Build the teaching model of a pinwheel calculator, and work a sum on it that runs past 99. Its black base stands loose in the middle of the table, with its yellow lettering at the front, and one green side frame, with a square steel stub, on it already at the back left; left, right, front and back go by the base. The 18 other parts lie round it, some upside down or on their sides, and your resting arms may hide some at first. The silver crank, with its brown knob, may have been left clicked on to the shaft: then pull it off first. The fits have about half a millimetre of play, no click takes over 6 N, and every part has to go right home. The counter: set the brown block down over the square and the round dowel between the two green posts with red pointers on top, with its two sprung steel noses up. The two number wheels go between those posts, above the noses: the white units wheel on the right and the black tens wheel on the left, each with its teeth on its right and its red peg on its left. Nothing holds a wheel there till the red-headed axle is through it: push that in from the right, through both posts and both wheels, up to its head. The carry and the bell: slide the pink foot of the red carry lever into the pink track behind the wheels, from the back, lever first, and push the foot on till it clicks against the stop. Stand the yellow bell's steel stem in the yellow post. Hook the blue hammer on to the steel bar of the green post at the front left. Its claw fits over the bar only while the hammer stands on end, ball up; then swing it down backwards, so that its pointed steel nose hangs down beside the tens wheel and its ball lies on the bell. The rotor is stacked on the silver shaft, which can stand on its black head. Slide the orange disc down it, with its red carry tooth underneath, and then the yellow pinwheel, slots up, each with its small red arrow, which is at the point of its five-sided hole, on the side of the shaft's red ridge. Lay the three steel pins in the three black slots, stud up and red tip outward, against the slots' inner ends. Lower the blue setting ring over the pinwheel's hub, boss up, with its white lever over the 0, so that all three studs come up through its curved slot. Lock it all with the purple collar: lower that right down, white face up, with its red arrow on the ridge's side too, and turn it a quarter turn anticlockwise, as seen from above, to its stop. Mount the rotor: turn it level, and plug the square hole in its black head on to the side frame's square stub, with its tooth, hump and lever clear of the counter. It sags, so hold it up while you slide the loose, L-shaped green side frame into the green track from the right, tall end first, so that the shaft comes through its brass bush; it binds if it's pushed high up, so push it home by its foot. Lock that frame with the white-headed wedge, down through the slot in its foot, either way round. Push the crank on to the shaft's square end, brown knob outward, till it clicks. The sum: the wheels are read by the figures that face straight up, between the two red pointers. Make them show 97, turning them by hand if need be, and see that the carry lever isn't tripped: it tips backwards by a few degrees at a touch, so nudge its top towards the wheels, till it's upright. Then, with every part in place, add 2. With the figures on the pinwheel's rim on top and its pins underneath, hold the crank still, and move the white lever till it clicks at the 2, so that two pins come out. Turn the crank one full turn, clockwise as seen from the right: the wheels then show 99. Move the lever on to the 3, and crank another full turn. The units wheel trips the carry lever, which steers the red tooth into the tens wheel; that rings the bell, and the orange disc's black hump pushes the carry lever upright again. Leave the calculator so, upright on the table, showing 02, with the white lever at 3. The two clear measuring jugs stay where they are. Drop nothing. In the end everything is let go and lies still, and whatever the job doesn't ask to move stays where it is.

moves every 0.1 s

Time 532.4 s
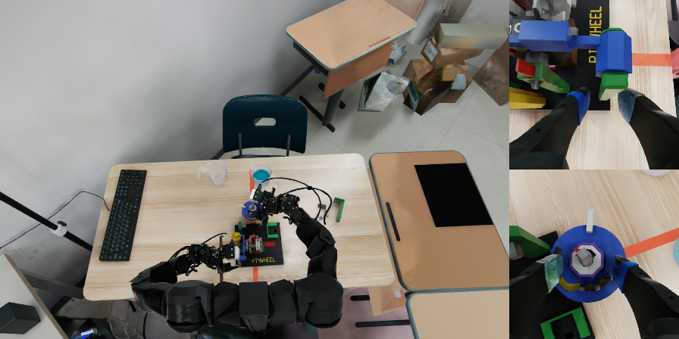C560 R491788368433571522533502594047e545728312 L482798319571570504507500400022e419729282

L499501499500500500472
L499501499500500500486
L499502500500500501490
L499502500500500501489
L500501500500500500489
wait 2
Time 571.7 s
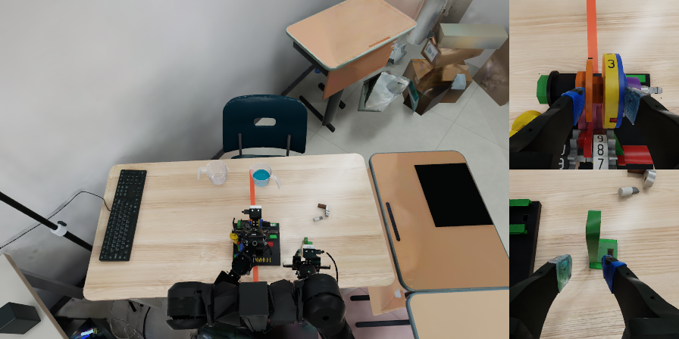C560 R541794330500558581600502498034e557734245 L496782352501576565600498500035e466748274

R506497497502482500522
R509500499502481500512
R509503498501481500500
R511503500501482499500
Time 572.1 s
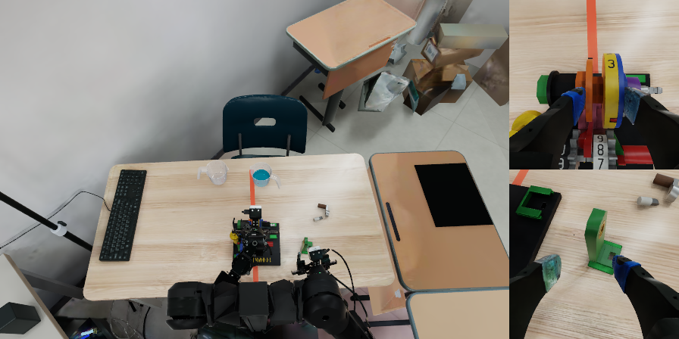C560 R543794328477556579597503526051e567730247 L496782352501576565600498500035e466748274

R511503501501482500500
R511502504502482500500
R511504504502482500500
R509505503501481500500
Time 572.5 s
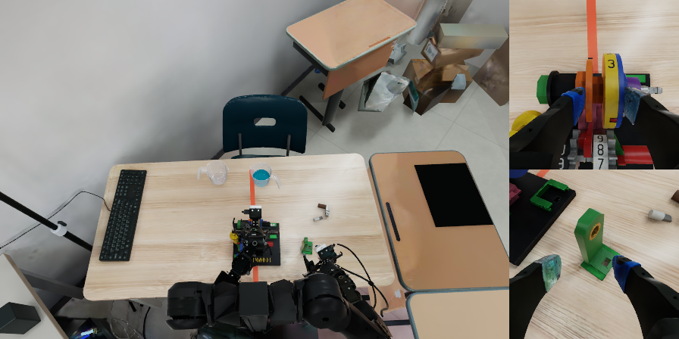C560 R546794330458553574588504547051e573728254 L496782352501576565600498500035e466748274

R510505503501481499500
R510505504502481499500
R509506504501482500500
R509507504501482500500
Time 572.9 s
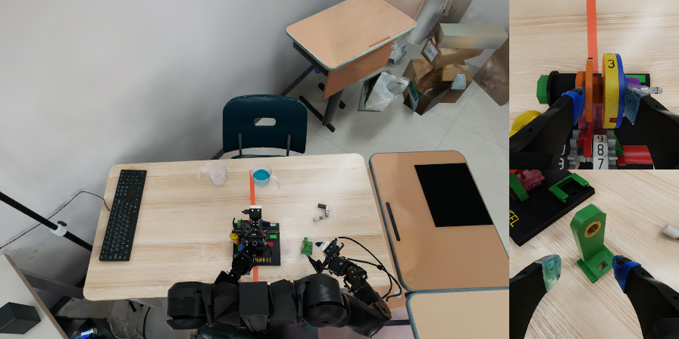C560 R547796331436550558568503573051e575729266 L496782352501576565600498500035e466748274

R508506504501482499500
R505506504501488499500
R501506504500492500500
R496507502500493500500e495501523
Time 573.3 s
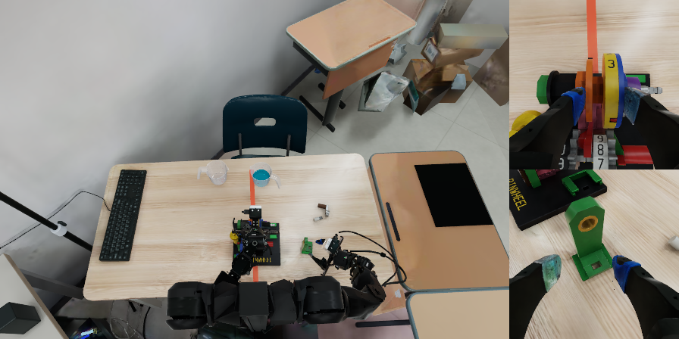C560 R548798332426549546554502584051e574731276 L496782352501576565600498500035e466748274

R497505503500495500500e497500519
R501503501500497499500
R502501501
hold
